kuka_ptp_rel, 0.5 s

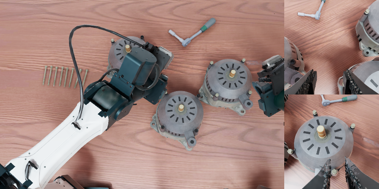R joints -14 65 47 -34 -34 -34, 306 -237 193, 65 40 -64, 53 -85 0, 18. L joints -36 80 60 -26 1 -3, 321 21 195, 56 -40 -72, -56 -83 3, 29. Camera -3 1 921, 35 8 -93, 5 -100 -7

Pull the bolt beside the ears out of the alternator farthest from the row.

R: PTP_REL {A1 0.04, A2 0.15, A3 -2.45, A4 2.65, A5 0.03, A6 0.04}
R: GRIP(17.7)
L: PTP_REL {A1 -8.44, A2 5.60, A3 3.16, A4 5.26, A5 -4.43, A6 -2.60}
L: GRIP(29.6)
